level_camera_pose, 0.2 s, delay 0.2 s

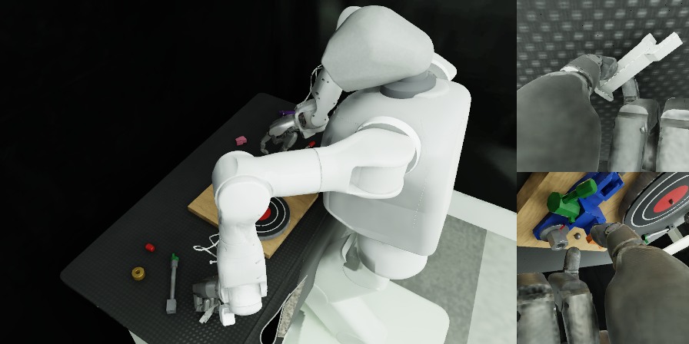R 59 975 1052, -28 88 -39, 84 3 -54, 23, tips -42 -80 195, -38 -109 194, -21 -77 97, -3 -80 91, 17 -87 79. L -117 1073 504, -14 96 -23, -88 -1 48, 11, tips -40 90 190, -40 108 191, -20 80 101, 0 82 92, 19 85 84. Camera 1086, 1 71 70, 100 -1 0
R515744513472588461584503446023t500500500i500500500m500500500r500500500l500500500 L471768376486596477412499548011t500500500i500500500m500500500r500500500l500500500

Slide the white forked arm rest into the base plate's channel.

R515744513472588461584503446025 L471761376486596477412499548000
